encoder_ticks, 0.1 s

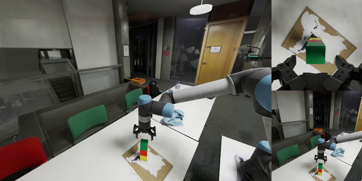R joints -166 -65 90 -114 -90 75, 580 288 182, -1 0 -100, -87 -49 1, 85. Camera 289 706 720, 61 -71 -36, -76 -65 -2
165,1314,3069,748,1024,2903,85

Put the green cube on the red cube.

165,1297,3051,777,1024,2903,85
